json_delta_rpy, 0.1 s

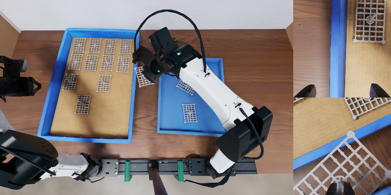R 376 36 213, 27 49 -83, 86 -50 -2, 3. L 308 474 225, 43 -2 -90, -2 -100 2, 43. Camera 55 28 794, 34 0 -94, 0 -100 0

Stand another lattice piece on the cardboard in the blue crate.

{"right": {"position": {"x": 0.4, "y": 25.1, "z": -0.7}, "rotation": {"roll": -0.7, "pitch": 0.1, "yaw": -2.4}, "grip": 0.00}, "left": {"grip": 0.48}}
